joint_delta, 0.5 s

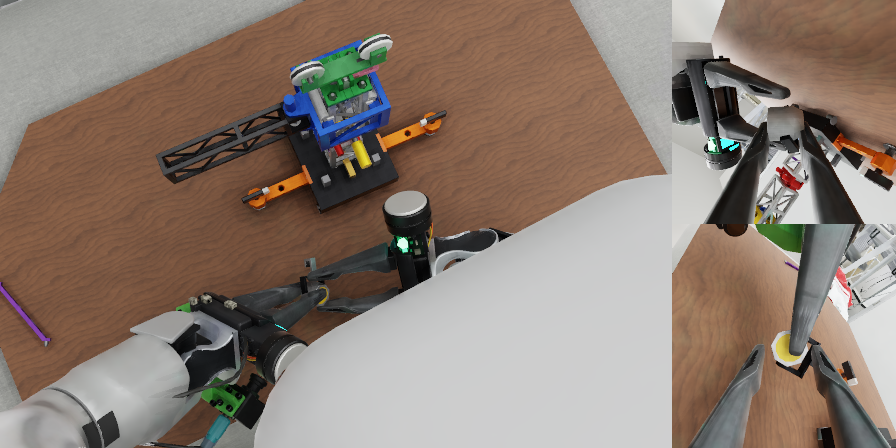R joints -18 -17 45 20 -35 10 -33, 214 23 71, 31 93 -19, 75 -12 65, 32. L joints -77 34 -126 5 74 17 4, 219 44 72, 5 -80 -59, 64 48 -60, 20. Camera 151 45 817, 15 -8 -99, -45 -89 0

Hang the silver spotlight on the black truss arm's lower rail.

R499499501496499504508468 L500500500500500500500480
